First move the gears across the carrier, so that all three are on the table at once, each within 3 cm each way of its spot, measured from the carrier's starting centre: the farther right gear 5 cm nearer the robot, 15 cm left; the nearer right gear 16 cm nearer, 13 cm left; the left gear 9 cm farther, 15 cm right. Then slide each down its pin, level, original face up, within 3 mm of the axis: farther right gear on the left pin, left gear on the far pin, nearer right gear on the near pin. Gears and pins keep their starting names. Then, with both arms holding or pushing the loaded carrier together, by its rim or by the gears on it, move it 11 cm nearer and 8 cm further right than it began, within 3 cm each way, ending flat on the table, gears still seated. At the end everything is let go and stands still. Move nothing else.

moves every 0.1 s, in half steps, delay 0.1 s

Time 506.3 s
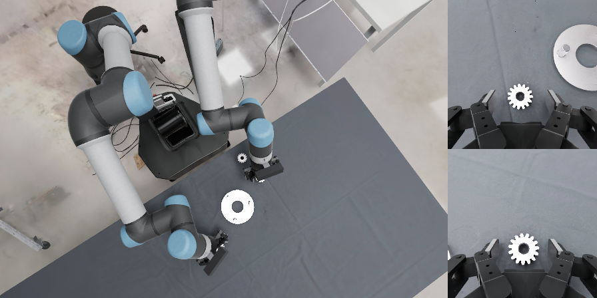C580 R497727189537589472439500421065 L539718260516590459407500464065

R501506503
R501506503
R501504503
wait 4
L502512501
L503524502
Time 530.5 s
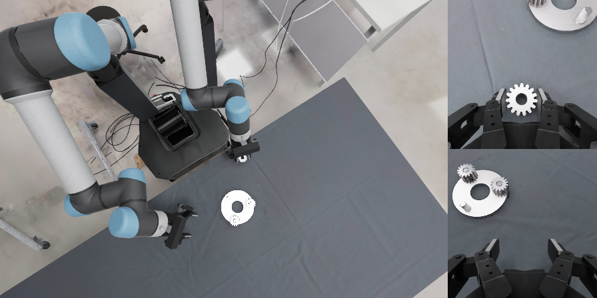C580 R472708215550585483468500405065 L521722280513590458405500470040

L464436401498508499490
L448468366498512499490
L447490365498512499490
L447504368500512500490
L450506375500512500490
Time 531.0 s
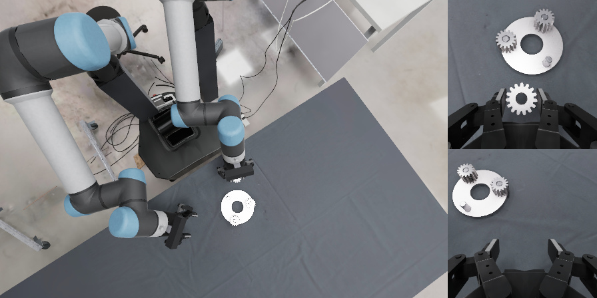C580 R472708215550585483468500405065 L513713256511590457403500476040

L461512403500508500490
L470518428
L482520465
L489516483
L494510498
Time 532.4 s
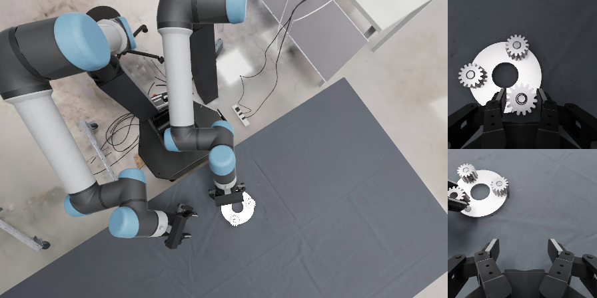C580 R472708215550585483468500405065 L506717238509590456402500480040

hold
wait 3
L500504500
L500508500
L502510501
L502512501
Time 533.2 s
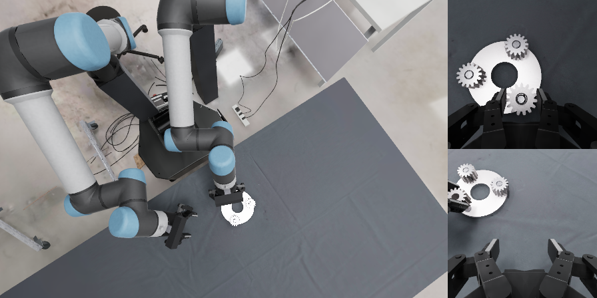C580 R472708215550585483468500405065 L506718238509589456402500480040

L502512501
L502512501
L501508503
L501506503
L501504503
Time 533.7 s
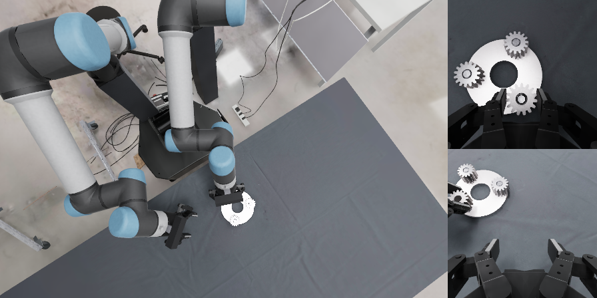C580 R472708215550585483468500405065 L506720238509589456402500480040

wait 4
L500508500
L500516500
L500522500
L502524501
L502518501
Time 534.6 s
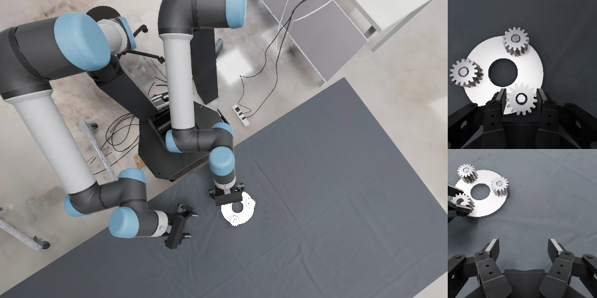C580 R472708215550585483468500405065 L506723238509589456402500480040

L500512500
L500506500
L500504500
L500502500500502500526
L500500500500502500526
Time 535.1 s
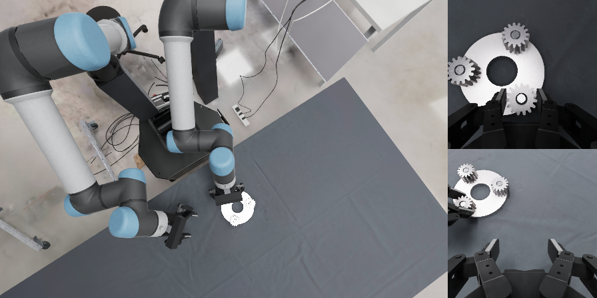C580 R472708215550585483468500405065 L506725238509590456402500480040

L500500500500502500526
L503500499500500500516
hold
hold
hold
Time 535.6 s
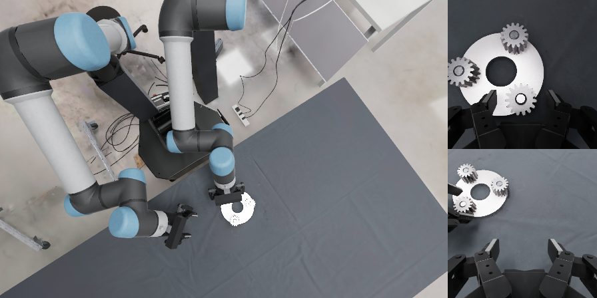C580 R472708215550585483468500405065 L505725238509590456402500481065

L502486501
L502472501
L511432498
L520402494
R512502508 L530412491496524502500
R522502517 L535446490493550503500
R558508540 L544478488489568502500
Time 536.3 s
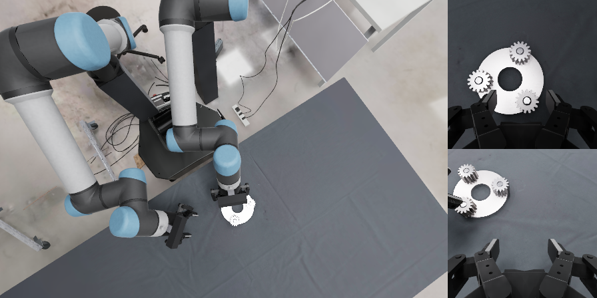C580 R473708216550585483468500405065 L509712238504589455401500489065

R584510557 L550490485490570501500
R615516577 L555502485490568501500
R624520585 L552508486492570502500
R616532582 L553516489492556502500
R603540572 L554522487494544501500
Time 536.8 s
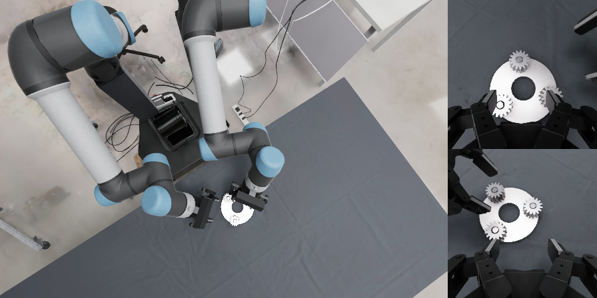C580 R494710230551585483469499405065 L520712235478586454410499543065

R568544549 L545528489497522501500
R543542530 L534528491500510500500
R515528510 L518518498
R505520503 L510506499
R500510500
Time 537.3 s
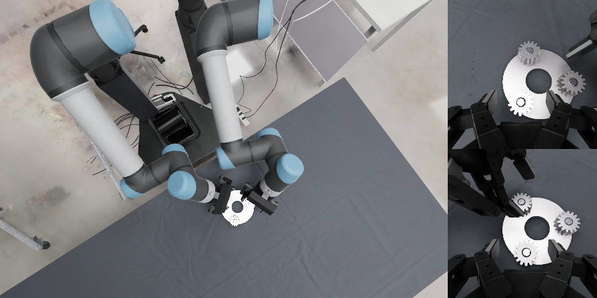C580 R507716239550585483469499405065 L527717233471585456417500555065

R498510499
R498510499
R498510499
R498506499
hold
hold
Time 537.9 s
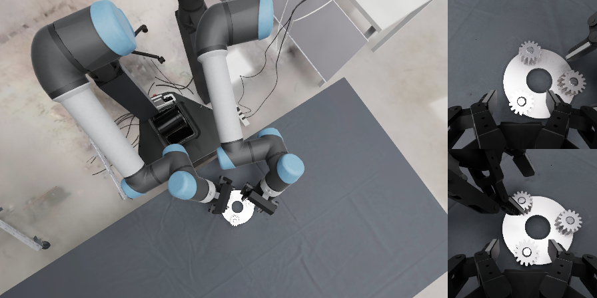C580 R507717239550585483469500405065 L528717233471585456417500555065

hold
R496512495 L500512500
R493524493 L500524500
R493538493 L500536500
R495544497 L499542502
R498538499 L499536502
R499526502 L499526502
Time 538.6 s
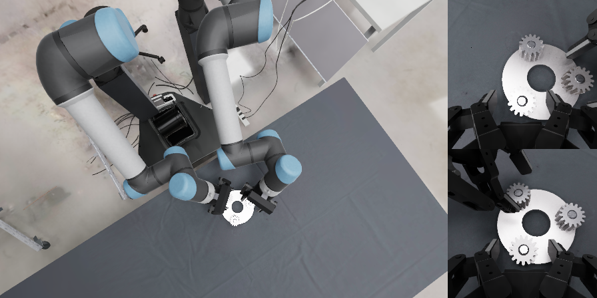C580 R506723238550585483468499405065 L528723233471585456417500555065

R499512502 L499514502
R499506502 L499508502
L499504502
hold
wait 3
R500500500501500498460 L500500500500500500460
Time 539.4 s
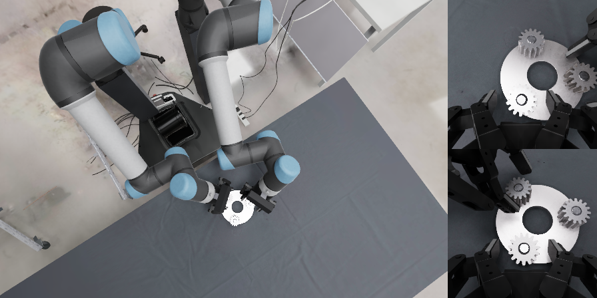C580 R506726238550585483468500405065 L528725233471585456417500555065

R500500500500500500460 L500500500500500500460
R500500500500500500460 L500500500500500500460
R498500499502500501471 L500500500500500500471
R500500500502500501479 L499500502500500500479
R500500500500500500479 L500498500500500500479
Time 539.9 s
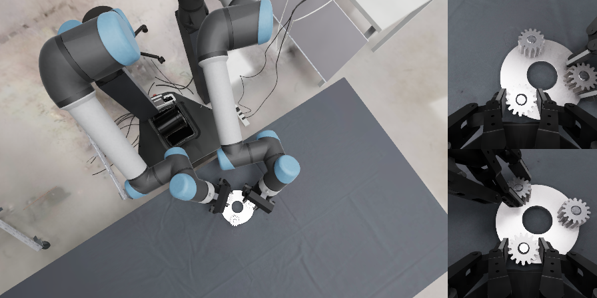C580 R506726238550585483468500405039 L528725233471585456417500555040

R500500500500500500479 L500498500500500500479
hold
hold
hold
hold
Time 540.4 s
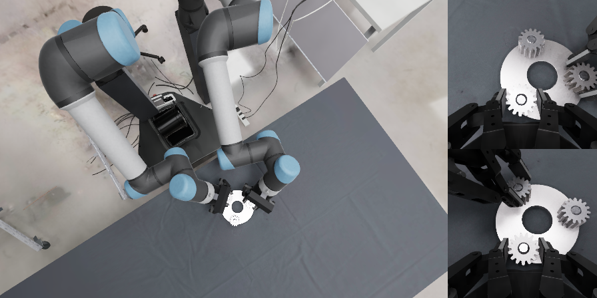C580 R506726238550585484468500405039 L528725233471585456417500555040

R499494502 L497492501
R496490502 L496488502
R490488505 L490486505
R485486505 L482486505
R477488506 L477486506
R474488507 L472486506
R470488509 L468486508
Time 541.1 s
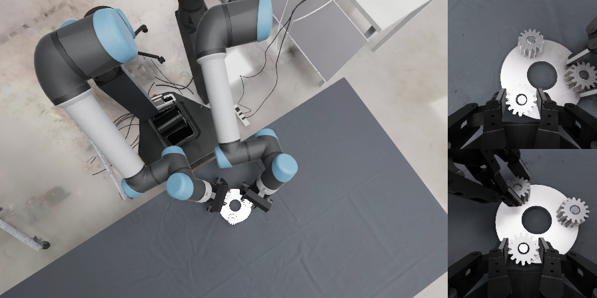C580 R503725240550585484469501405039 L525725235470585457417499555040

R470488509 L468486508
R470488509 L467486510
R468490508 L467486507
R468488508 L466486509
R468488508 L467486507
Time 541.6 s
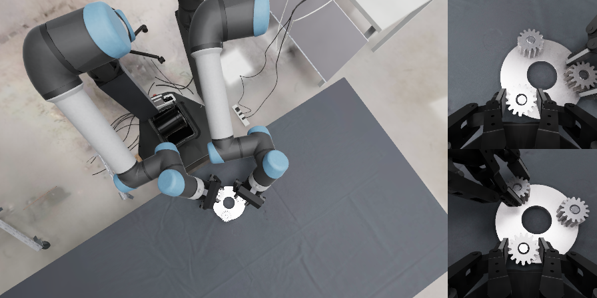C580 R496725242550585484469501405039 L518725237471585457417499555040

R470488509 L468486508
R470490509 L467486507
R470490509 L467486507
R468490508 L466486509
R468488508 L466486509
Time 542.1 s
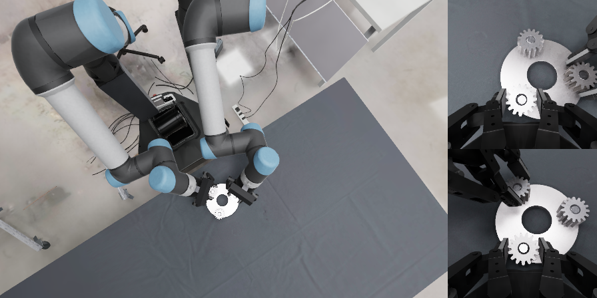C580 R489725245550585484469501405039 L511725240471585457417499555040

R467488510 L466488509
R469488511 L467488507
R470490509 L467486507
R470490509 L468486508
R470490509 L467486510
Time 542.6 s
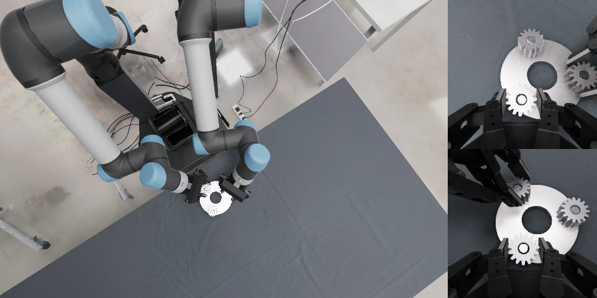C580 R482725248550585484469501405039 L504725243471585457417499555040

R470490509 L468488508
R471490508 L468488508
R474490507 L472488506
R478490505 L475488505
R486492503 L483486501
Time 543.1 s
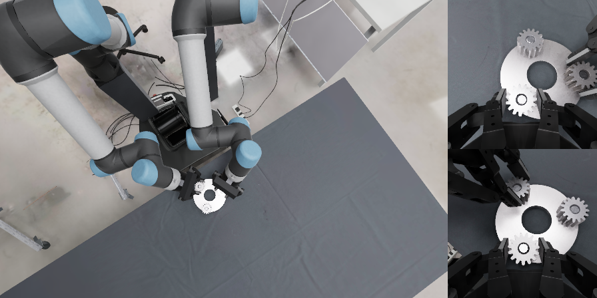C580 R476725250550585484469501405039 L498725245471585457417499555040

R490492501 L488488500
R496496499 L494492498
R497500498 L494498498
R499500497498500499526 L497496498497500501526
R498498499498500499526 L497496498497500501526
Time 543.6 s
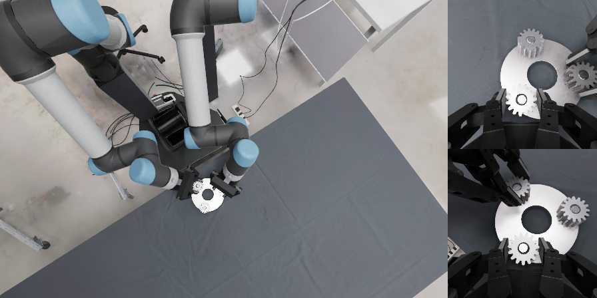C580 R475726251550585484469501405039 L497725246471585457417499555040

R498498499498500499526 L497496498498500499526
R498498499498500499516 L497496498498500499517
R500496500 L497496498
L496496499
L497496501
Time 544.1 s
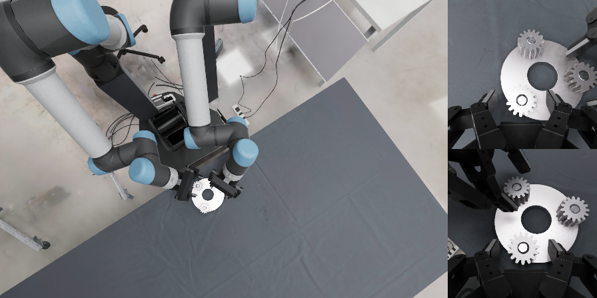C580 R474726251551585484469500405065 L496725245471585456417500555066

R501496498 L497496501
R501496498 L497494498
R501496498 L497494498
R501496498 L498496499
R500496500 L498496499
L498496499
L497494498
R499496497 L498494499
R499496497 L498496499
R501482498 L498480499
R501468498 L498466499
R488430504 L506428509
R474404507 L513402520
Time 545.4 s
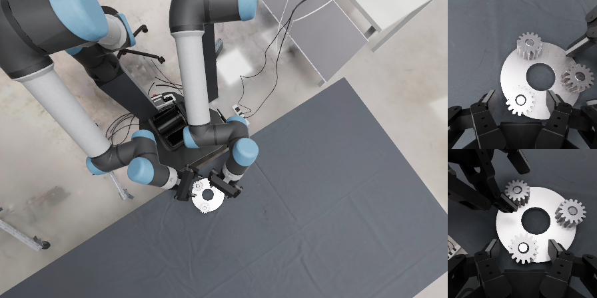C580 R474722251551585484469501405065 L496722246471585456417500555066

R446398517 L532396547
R425414523 L546410565
R431442522 L542440561
R452460514 L529456540
R481482507 L512480518
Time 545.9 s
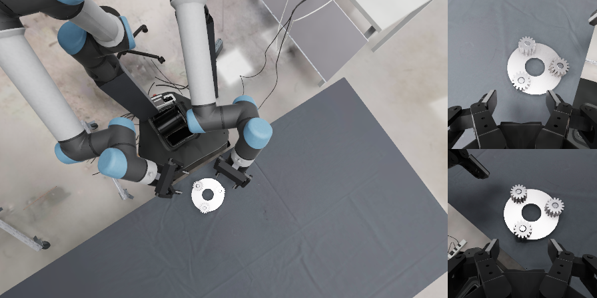C580 R462704254551585483469500405065 L503704256471585456417500555066

R492492505 L507488507
L502496501
hold
L502496501
hold
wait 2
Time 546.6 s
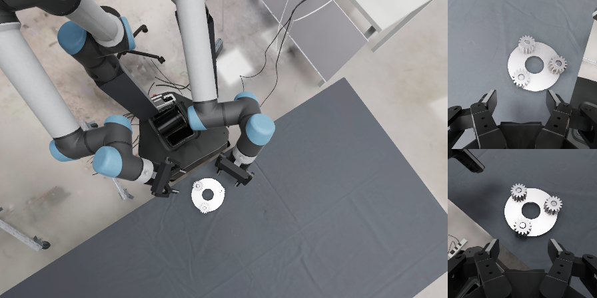C580 R460703255551585483469500405065 L504702258471585456417500555066

hold
hold
hold
hold
hold
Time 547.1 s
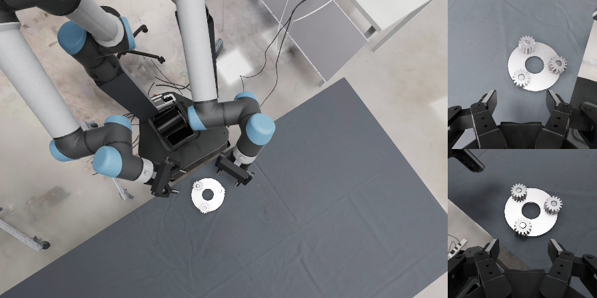C580 R460703255551585483469500405065 L504702258471585456417500555066

hold
hold
hold
hold
hold
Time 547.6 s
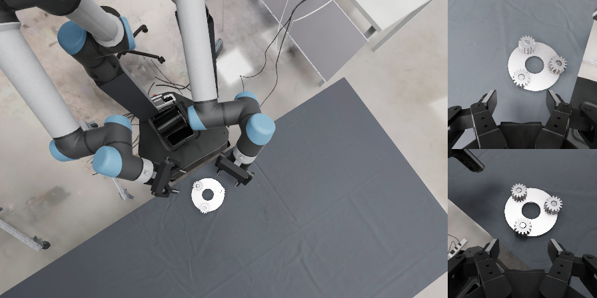C580 R460703255551585483469500405065 L504702258471585456417500555066

done
